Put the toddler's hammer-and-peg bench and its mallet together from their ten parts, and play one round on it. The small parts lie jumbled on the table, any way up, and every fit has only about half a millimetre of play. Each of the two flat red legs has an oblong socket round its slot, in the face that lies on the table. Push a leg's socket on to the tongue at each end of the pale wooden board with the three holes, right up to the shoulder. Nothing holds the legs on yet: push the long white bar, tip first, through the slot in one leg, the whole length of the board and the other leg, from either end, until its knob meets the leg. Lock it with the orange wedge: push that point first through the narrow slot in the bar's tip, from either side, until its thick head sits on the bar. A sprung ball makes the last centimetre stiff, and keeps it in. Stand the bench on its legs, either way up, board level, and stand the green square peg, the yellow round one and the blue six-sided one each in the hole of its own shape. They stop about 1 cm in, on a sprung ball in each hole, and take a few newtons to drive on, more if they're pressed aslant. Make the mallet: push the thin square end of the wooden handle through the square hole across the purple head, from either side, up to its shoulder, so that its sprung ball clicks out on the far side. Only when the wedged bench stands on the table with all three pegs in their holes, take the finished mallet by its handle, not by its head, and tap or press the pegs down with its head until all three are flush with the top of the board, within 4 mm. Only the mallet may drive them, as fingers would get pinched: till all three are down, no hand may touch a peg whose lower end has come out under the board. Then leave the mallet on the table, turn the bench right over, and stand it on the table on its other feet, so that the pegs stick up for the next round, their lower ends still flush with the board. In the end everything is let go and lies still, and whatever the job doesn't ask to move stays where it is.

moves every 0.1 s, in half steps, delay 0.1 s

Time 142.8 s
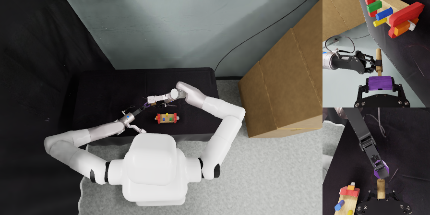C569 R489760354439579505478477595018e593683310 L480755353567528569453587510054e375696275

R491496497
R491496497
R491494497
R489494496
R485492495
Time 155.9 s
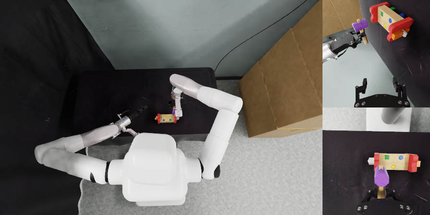C569 R531764349500598481400499496018e582663313 L475753344565539565454588493068e371691265

R572518496495522502490 L522496497477496498500
R570526495493522502490 L525496494475496497500
R569530497494520500490 L527498497475494497500
R565532496496520501490e544536480 L525498496477494498500
R565536498496520501490e544542480 L525500496477494498500
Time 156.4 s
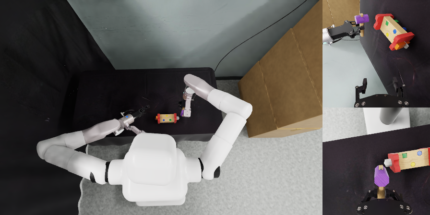C569 R549770348495597477401498513018e592667309 L480754343563552558457585470068e373691270

R563540497493520502490 L524502498477494498500
R560540498494518500490 L524502498479492499500
R559546500496518499490 L522502499477490500500
R556552497496516501490 L525504496477492500500
R553550496494514500490e516542491 L523502500478492501500
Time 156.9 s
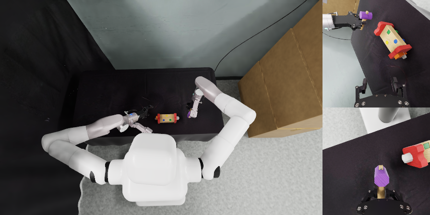C569 R563781348490596474404498529018e598675306 L485756342559564549461576448068e376691279

R535558498496510499490e507550498 L527508497474488501500
R513566500 L531510496470486502500
R501542496 L534514495467484503500
R501514498 L533514497467482503500e541524551
L536516496468482505500e546526549
